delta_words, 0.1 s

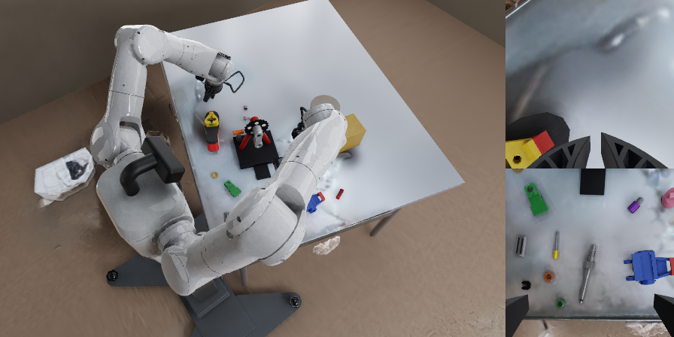R 127 865 498, -17 98 14, 95 12 30, 89. L -176 1061 990, -19 93 33, 42 -22 88, 18. Camera 1199, 0 86 51, 100 0 0

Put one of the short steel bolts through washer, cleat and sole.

R right 0 tipaway 0 L right 57 up 3 away 15 tipaway 12 cw 22 tipleft 5 close 1
